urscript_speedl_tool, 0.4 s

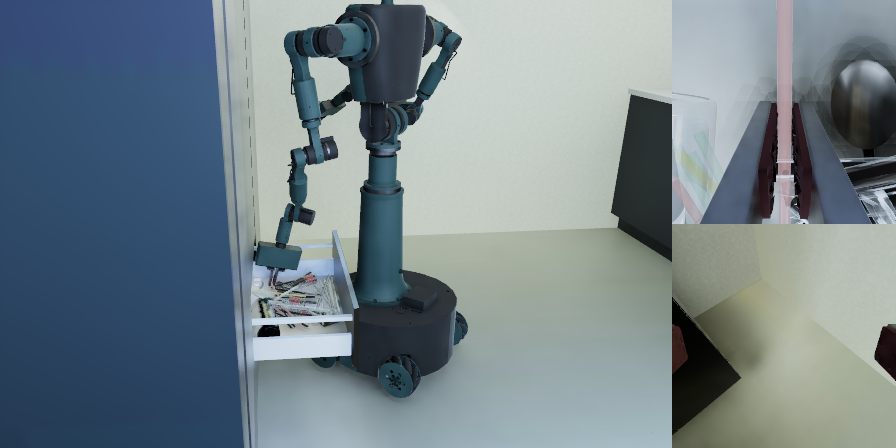R -100 484 2738, -64 59 49, 60 -1 80, 86. L -230 924 1924, -25 97 -2, 94 24 24, 5. Base. Camera 943, 0 34 94, 100 0 0

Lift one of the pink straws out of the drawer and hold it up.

speedl(in_tool([0.000, 0.000, 0.000, 0.00, 0.00, 0.00]), a=5) # right
rq_move(0) # right
speedl(in_tool([-0.015, 0.001, 0.003, 0.01, -0.02, 0.01]), a=5) # left
rq_move(242) # left
set_base([0.000, 0.000, 0.000])
